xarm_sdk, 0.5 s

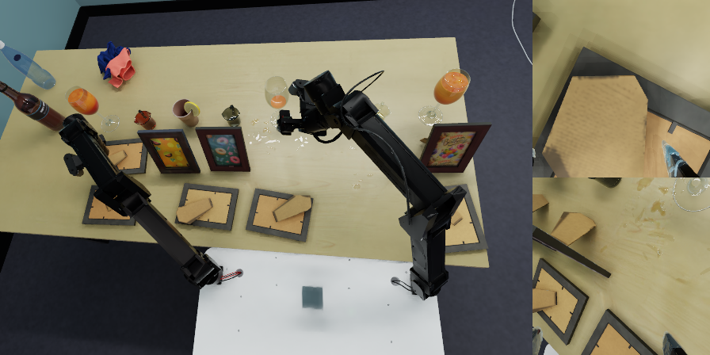R 377 61 222, 21 62 -76, 25 -78 -57, 68. L 360 722 32, -2 33 -94, 85 51 16, 82. Camera -14 11 943, 33 14 -93, 5 -99 -13
right.set_servo_cartesian([377.1, 61.2, 221.9, -142.8, -18.6, 4.4])
right.set_gripper_position(663)
left.set_servo_cartesian([359.6, 722.0, 32.3, 170.6, -16.7, 123.9])
left.set_gripper_position(790)

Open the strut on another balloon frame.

right.set_servo_cartesian([377.2, 61.1, 221.7, -142.9, -18.5, 4.5])
right.set_gripper_position(665)
left.set_servo_cartesian([357.4, 723.7, 31.5, 175.4, -29.3, 119.8])
left.set_gripper_position(787)
